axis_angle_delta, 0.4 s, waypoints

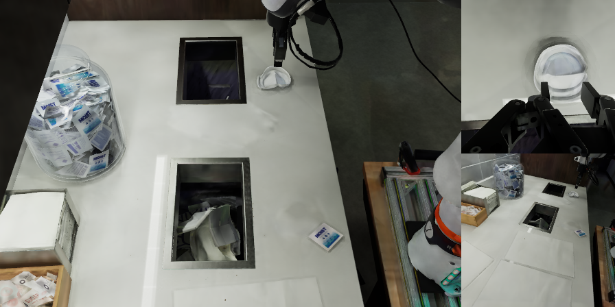R 354 -487 84, 1 0 -100, -1 100 0, 41. Camera 442 521 901, 2 -64 -77, -100 -4 0

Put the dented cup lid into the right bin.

position: 0.1 0.5 -7.2; rotation: 0.00 0.09 1.00 2.4; gripper: 8.8
